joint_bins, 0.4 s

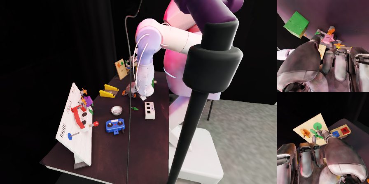R joints 91 -75 -20 97 138 -11 -3, 531 -359 160, 97 -21 -12, -16 -94 30, 13, tips -47 -78 196, -45 -99 196, -28 -75 101, -8 -76 93, 11 -84 84. L joints 117 -8 -76 108 -20 -60 9, 383 33 64, -1 -50 -86, 100 -1 0, 31, tips -48 75 195, -47 116 195, -28 79 96, -7 80 91, 13 87 82. Camera 236 816 597, 12 -82 -55, -99 -15 0

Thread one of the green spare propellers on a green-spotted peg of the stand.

127 131 129 126 128 129 132 15 128 128 128 128 128 128 128 128 128 128 128 128 128 128 128 128 128 128 128 128 128 128 79 128 128 128 128 128 128 128 128 128 128 128 128 128 128 128
